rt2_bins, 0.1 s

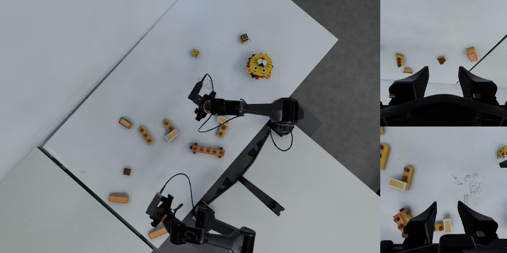R 345 -89 126, 23 4 -97, 18 -98 0, 48. L 213 366 168, 56 10 -82, -18 98 -1, 54. Camera 284 52 1340, 3 -3 -100, -75 -66 0

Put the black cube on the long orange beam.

0 135 118 128 129 129 123 131 128 128 128 128 128 128 116
